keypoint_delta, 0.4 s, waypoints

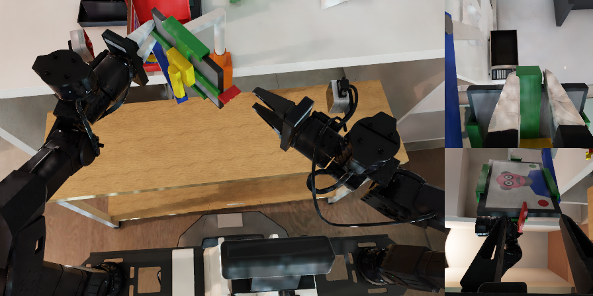R 63 440 264, -74 5 67, 11 99 5, 51. L -124 433 402, 53 -3 84, -1 -100 -3, 22. Camera 705, 0 93 38, 100 0 0

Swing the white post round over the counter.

R516501566470515462496515488 L459500542536524472535480470
